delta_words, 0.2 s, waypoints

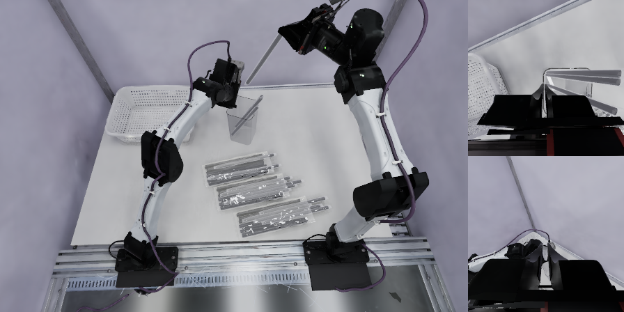R 113 415 626, -70 -15 70, 67 18 72, 8. L -39 767 708, 25 72 65, 93 0 -36, 2. Camera 937, -3 85 52, 100 4 0

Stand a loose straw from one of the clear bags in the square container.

R left 30 down 70 away 40 tipnear 4 cw 4 tipright 5 close 8 L right 0 tipaway 0 close 2
